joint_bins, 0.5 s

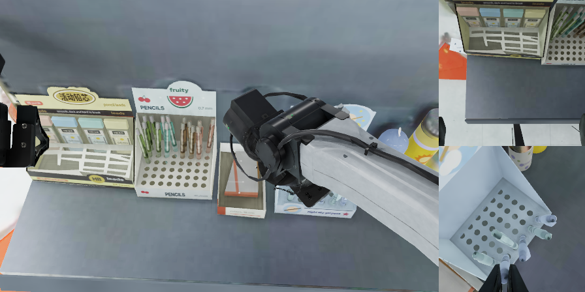R joints 35 98 79 -66 37 91, 326 -143 162, 40 -45 -80, -82 -57 -9, 8. L joints 12 76 98 -83 7 11, 276 287 324, 49 -2 -87, -1 -100 1, 98. Camera 10 16 706, 56 0 -83, 0 -100 0

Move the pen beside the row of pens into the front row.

125 135 128 135 127 128 0 128 128 128 128 128 128 255
